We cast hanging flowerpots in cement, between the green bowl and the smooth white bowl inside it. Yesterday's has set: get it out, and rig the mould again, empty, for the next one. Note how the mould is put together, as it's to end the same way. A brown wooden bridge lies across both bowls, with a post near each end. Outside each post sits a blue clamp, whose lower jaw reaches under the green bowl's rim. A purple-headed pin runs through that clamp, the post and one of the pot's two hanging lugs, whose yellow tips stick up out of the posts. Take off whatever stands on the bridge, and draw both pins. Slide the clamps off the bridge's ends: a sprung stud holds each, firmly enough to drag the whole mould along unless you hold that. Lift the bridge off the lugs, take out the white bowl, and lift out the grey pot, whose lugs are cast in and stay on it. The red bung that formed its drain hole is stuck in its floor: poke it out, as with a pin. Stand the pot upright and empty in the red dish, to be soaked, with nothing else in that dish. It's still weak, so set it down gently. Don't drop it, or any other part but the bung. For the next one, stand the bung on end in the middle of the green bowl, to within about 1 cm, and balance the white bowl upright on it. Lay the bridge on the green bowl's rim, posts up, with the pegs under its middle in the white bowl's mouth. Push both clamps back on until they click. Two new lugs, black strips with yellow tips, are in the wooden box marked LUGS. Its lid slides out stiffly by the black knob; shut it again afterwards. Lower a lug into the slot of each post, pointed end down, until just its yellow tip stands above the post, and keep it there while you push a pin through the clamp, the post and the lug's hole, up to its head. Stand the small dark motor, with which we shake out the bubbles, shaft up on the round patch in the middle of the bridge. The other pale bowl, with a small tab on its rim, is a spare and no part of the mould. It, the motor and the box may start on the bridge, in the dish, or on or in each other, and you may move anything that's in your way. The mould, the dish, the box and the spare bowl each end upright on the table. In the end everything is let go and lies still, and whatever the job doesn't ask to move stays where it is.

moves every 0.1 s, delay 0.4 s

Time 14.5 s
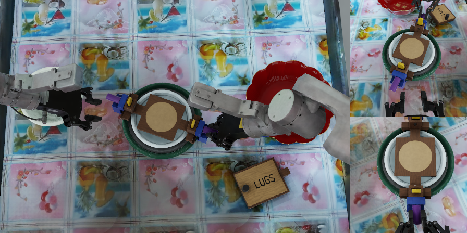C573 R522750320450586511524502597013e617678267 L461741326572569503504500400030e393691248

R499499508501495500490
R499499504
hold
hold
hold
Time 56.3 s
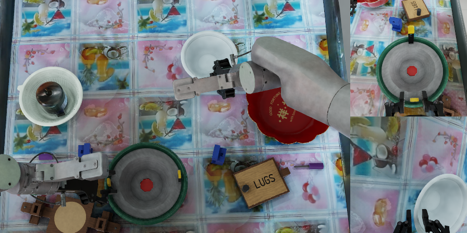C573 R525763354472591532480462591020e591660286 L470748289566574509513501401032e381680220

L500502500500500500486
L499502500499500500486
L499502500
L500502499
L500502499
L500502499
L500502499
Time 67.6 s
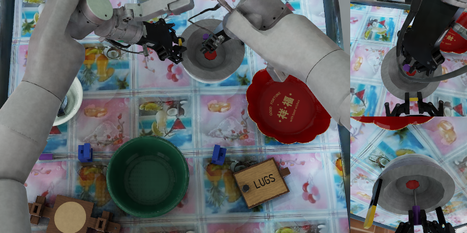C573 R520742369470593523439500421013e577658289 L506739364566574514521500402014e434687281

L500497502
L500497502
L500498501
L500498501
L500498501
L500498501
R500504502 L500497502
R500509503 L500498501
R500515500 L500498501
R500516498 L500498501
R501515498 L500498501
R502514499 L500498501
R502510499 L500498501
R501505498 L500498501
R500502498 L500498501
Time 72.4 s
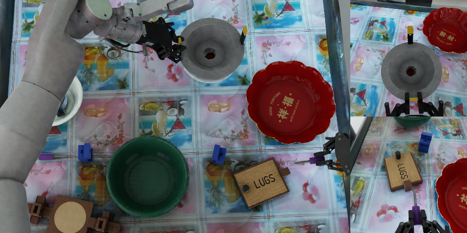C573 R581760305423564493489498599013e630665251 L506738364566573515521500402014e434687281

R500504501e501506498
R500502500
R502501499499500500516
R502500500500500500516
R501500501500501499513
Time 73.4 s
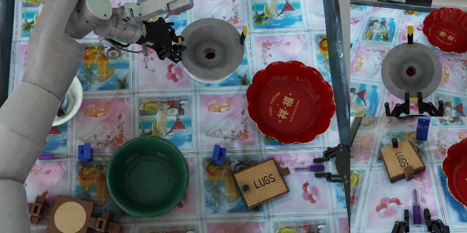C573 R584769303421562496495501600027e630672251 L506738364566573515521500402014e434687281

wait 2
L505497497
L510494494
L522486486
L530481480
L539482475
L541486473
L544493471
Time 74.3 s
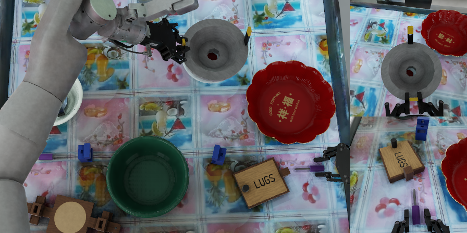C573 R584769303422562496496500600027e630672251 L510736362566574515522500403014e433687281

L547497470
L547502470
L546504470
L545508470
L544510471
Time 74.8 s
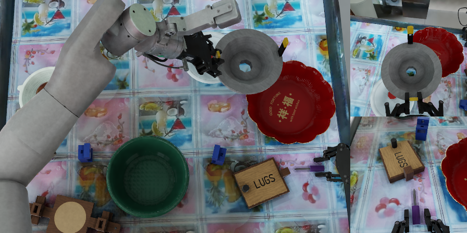C573 R584769303422562496496500600027e630672251 L528729351566574515522500403014e435689280

L532518479
L520525486
L508526495
L502523497
L501512499
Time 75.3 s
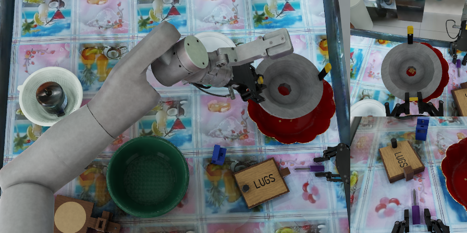C573 R584769303422562496496500600027e630672251 L549733338566574515522500402014e444696280

L500506500
L501502501
hold
hold
hold
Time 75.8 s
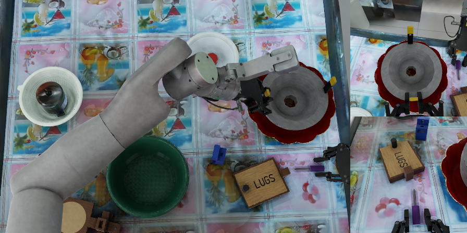C573 R584769303422562496496500600027e630672251 L552741336566573514521500402014e447700278

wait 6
L499504499
L498508499501499499490
L498511499
L498511500
L499508501
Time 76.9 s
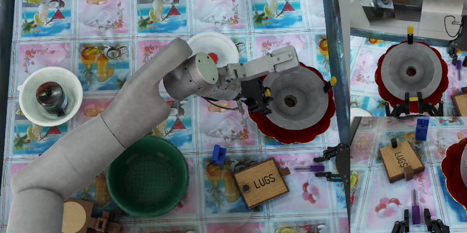C573 R584769303422562496496500600027e630672251 L553742336566573515521500402014e447701278

L498507501
L499503500
hold
L499500500500500500518
L499500500500500500518
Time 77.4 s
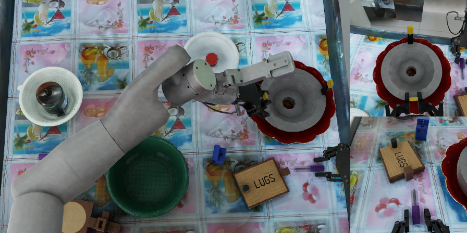C573 R584769303422562496496500600027e630672251 L552746336567573516522501402014e447703276

L499501500500500500515
hold
L498502500
L498502500
L498502500
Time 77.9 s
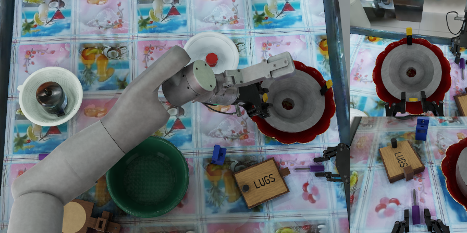C573 R584769303422562496496500600027e630672251 L553746336567572516522501402029e447704276

L498502500
L499502500
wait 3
R506496500 L494495499
R511492500 L489490498
R509486507 L477485494
R504482513501502499500 L468483490500502500500
R494473526501506496500 L452490484500504501500
R486467535501508495500 L442496480500505501500
R478457545502508495500 L435500478500505501500
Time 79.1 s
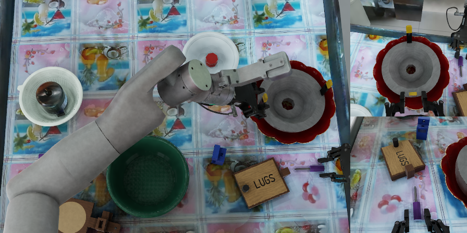C573 R586767303422562496495501600027e631671250 L549745334567573515522501402031e442703276

R477455547501509493500 L435501476500505501500
R474455549502509493500 L434501475500505502500
R471457549501509493500 L434500475500505502500
R465464550500509493507e488494523 L434500476500505502500
R461470551500508493507e483497530 L434500476500505501500
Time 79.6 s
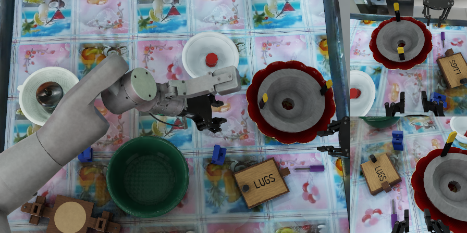C573 R581754317428569505509502600027e631665249 L523741324567573509514500401031e419701268

R454490545499508494510 L434500476500505501505e462484457
R449506542498509494507 L433501476500504502505e467482456
R446519534497509493506 L434503476501504502505
R445525530497508493500 L434504475500505502500
R444531525496508493500 L434507475500505502500
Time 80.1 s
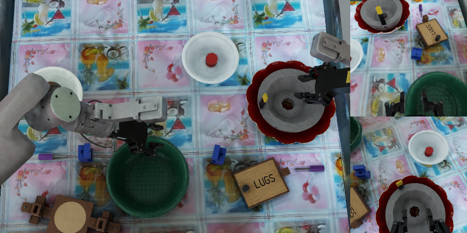C573 R566737343441579517528500596034e625661259 L491741311566575502503500400031e395693250

R444535524496509493500 L434511477500504502500
R449532519496507495500e452528529 L435517477499504502500
R455529516496506496500e453528523 L436521476499504502500
R468522511497505498500 L437525476499504502500
R477515505498502499500 L437528476499504502500
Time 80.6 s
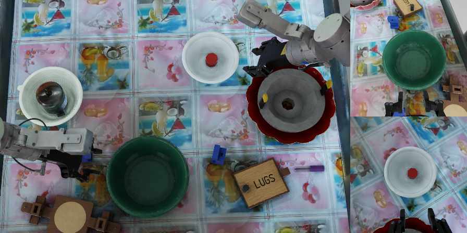C573 R542747360456586524546499589041e607664277 L458743297564576496492501400037e383682230

R490506503 L443527478499504502500
R495502501 L448525479499504502500
R498501499 L464517486
R498501498 L476512491499501502500
R498501499 L490505496
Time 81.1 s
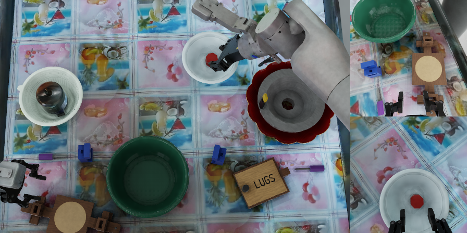C573 R526757367463590524553500584041e589673286 L428754285562578490482501402037e380675219

L497502498
hold
R498501498
R498501498
hold
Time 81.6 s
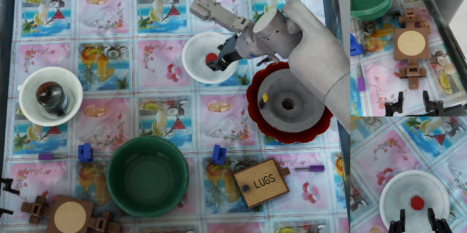C573 R526758367463590524554500584041e588673287 L414760280560579487478500402037e380674217

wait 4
R500500500500505499500
R500500500499509499500
R498500499498517498500
R498500500497525497500
R494500497496529498500
R492501496496530499500
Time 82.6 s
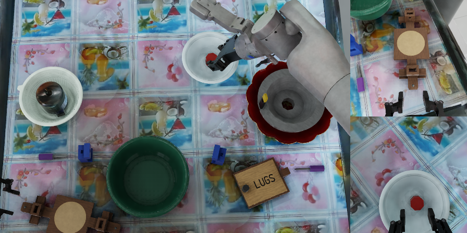C573 R526758367465590525558500582041e588674286 L414760279560579487478500402037e380674217

R492502495495530499500
R493503495494531499500
R493503495495524500500
R494502496497515500500
R497501499499506500500e495496502
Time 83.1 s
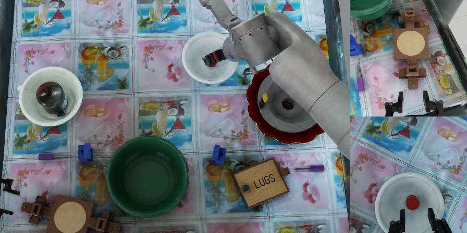C573 R526757368484593534589499546041e586682285 L414760279560579487478500402037e380674217

Re499494502
R502498502
R502498502
hold
hold
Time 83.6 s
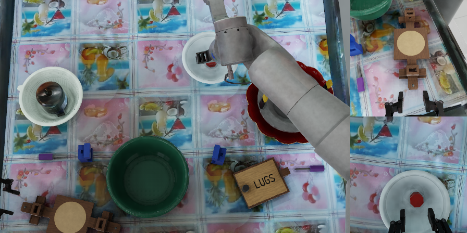C573 R524758366493595531598500519041e579687286 L414760279560579487478500402037e380674217

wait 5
R499506503498500500500
R498512505496500500500
R498516505496500499500
R497517505497499499500
R497515504
R498513504
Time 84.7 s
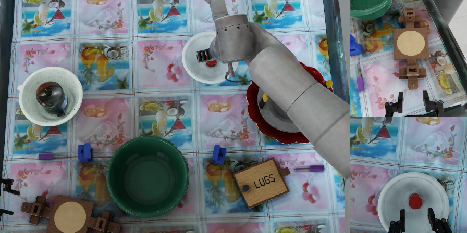C573 R524759367494595530598501519041e577686286 L414760279560579487478500402037e380674217

R499510502
R499507501
R499506500e496495502
R499505500e496494502
R502501502
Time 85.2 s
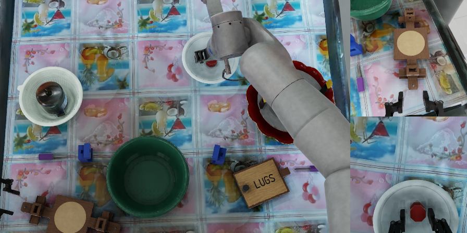C573 R523766370494596527598501520041e569686287 L414760279560579487478500402037e380674217

hold
R499500500500500500460
R499500500500500500460
R499500500500500500472
R499500500500500500473
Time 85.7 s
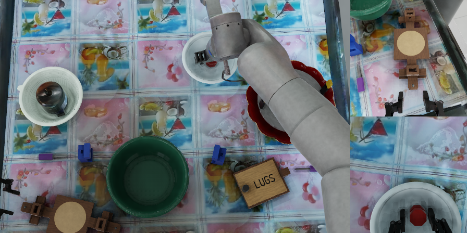C573 R524768370494596527598500520041e567685288 L414760279560579487478500402037e380674217

R499500500500500500473
R499500500500500500473
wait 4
R500493499
R500486500
R499471498
R499460496500498500490
R491461483501493500490
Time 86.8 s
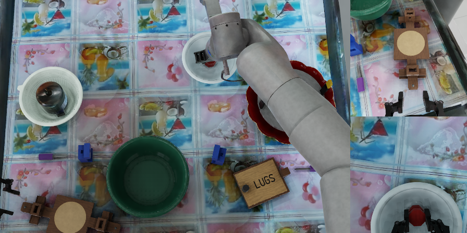C573 R523768370495596527598500519028e567684288 L414760279560579487478500402037e380674217

R485468472501490500490
R476480455501486501490
R474487447501484501490
R472496441500484500490
R472500440500484499490
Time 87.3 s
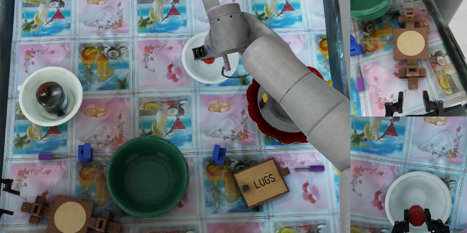C573 R520753364494596526597500525028e575681288 L414760279560579487478500402037e380674217

R470501438499484500490e508492499
R470501439499484500490e504489501
R472500442501484499490
R470501441501484500490
R470507441500484500490
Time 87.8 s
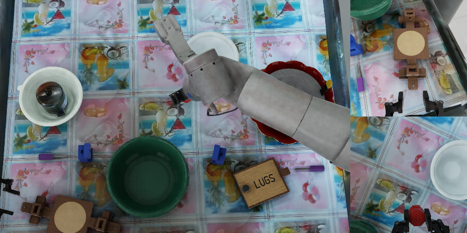C573 R504749333485596522585501552028e585681286 L414760279560579487478500402037e380674217

R472513443500484500490e485499504
R478523455499487500490e485502503
R485528468500489500490
R493530484500495500490
R497530490
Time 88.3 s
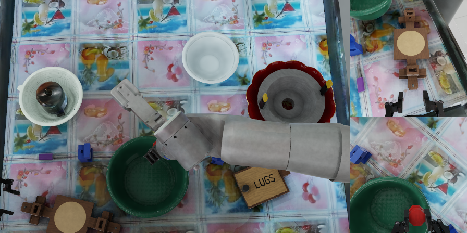C573 R492751307480596519570500571028e583680287 L414760279560579487478500402037e380674217

R500524497
R501519497
R500512498
R500508498
R500504499
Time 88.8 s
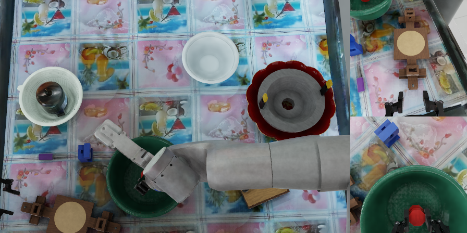C573 R486763297478596517561500579028e578685286 L414760279560579487478500402037e380674217

hold
R500501500500500500515
R500501499500500500515
R500500499500500500513
hold
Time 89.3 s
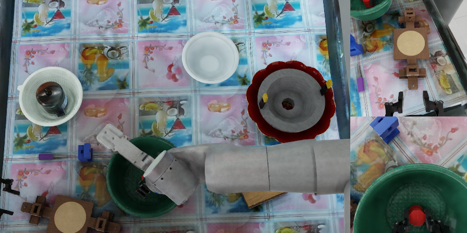C573 R486768296478596517561500579028e578688286 L414760279560579487478500402037e380674217

hold
hold
hold
hold
hold
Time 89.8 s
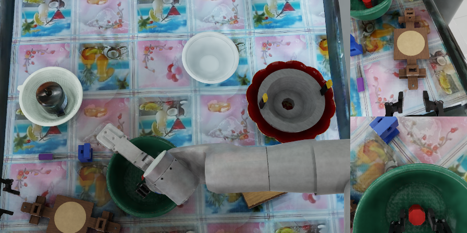C573 R486768296478596517561500579041e578687286 L414760279560579487478500402037e380674217

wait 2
R502493499
R503486498
R507477503501498499500
R511471507502496499500
R519471525505491497500
R526474539507487495500
R533478553509485494495
R537481558509483494495e522476497
R540489558509484494486e521468497
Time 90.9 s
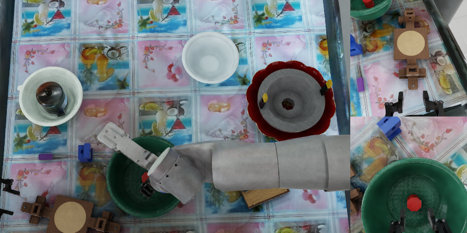C573 R490759296479596516557499582041e582682286 L414760279560579487478500402037e380674217

R544493561511483493489
R547498564511481493487
R550501567512480494493e510456495
R548502562512483494495e508470495
R540503550509488496500
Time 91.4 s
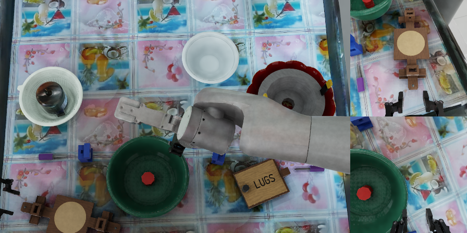C573 R504752320481595524529482594031e590671286 L414760279560579487478500402037e380674217

R523503531506492498500
R517502520504496498500
R507501509
R504500505
R502499502
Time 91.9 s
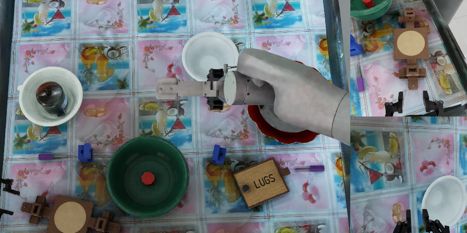C573 R521754346478591534499465594021e594657284 L414760279560579487478500402037e380674217

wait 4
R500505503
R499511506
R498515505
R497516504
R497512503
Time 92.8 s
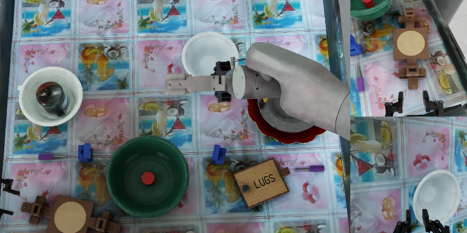C573 R524754350478591536496462593021e595657284 L414760279560579487478500402037e380674217

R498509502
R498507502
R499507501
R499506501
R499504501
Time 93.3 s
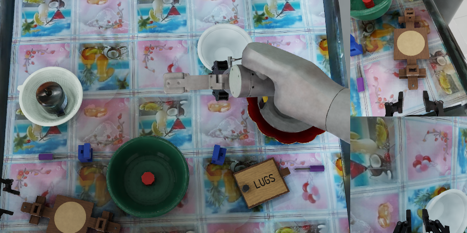C573 R523760353478591536496462593021e592660286 L414760279560579487478500402037e380674217

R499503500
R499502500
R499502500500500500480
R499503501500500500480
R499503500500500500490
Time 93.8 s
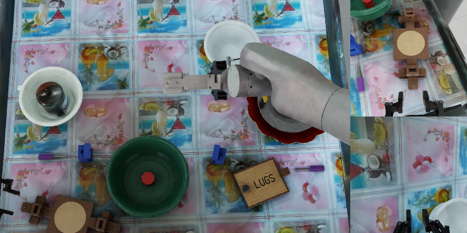C573 R523762353478591536496463593021e590662286 L414760279560579487478500402037e380674217

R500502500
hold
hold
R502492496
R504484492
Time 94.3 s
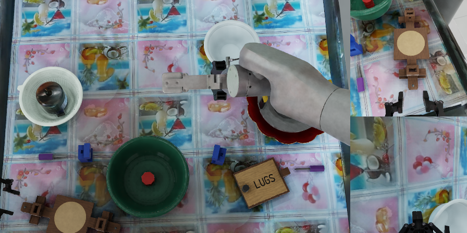C573 R523762354478591536496462593000e590662286 L414760279560579487478500402037e380674217

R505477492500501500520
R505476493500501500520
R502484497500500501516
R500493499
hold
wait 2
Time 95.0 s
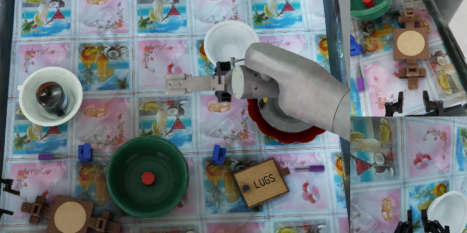C573 R525755350478591536496463593018e594658284 L414760279560579487478500402037e380674217

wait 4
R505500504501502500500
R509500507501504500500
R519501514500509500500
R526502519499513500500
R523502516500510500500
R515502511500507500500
